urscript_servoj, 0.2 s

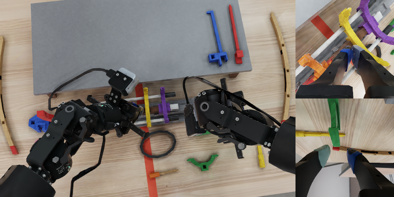R joints 43 27 -79 73 29 38 -78, 257 -214 66, 2 -50 -87, 100 4 0, 28. L joints -32 -22 55 65 -55 -15 37, 308 11 69, 21 -60 -77, -64 -68 35, 0. Camera 130 14 824, 26 -3 -97, -12 -99 0
servoj([0.7526, 0.4796, -1.3735, 1.2657, 0.5087, 0.6570, -1.3560]) # right
rq_move(184) # right
servoj([-0.5537, -0.3898, 0.9601, 1.1280, -0.9570, -0.2638, 0.6405]) # left
rq_move(255) # left

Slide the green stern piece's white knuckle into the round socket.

servoj([0.7427, 0.4686, -1.3823, 1.2269, 0.4890, 0.6615, -1.3220]) # right
rq_move(187) # right
